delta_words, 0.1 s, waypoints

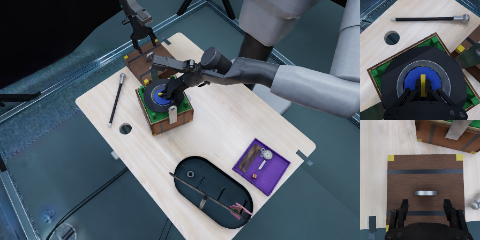R -133 760 713, 30 87 -40, -80 0 -61, 61. L -60 751 478, -64 76 7, 12 2 99, 8. Camera 879, 0 90 45, 100 0 0

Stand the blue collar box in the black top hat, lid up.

R right 0 cw 1 open 1 L right 2 down 4 away 1 cw 1 open 14
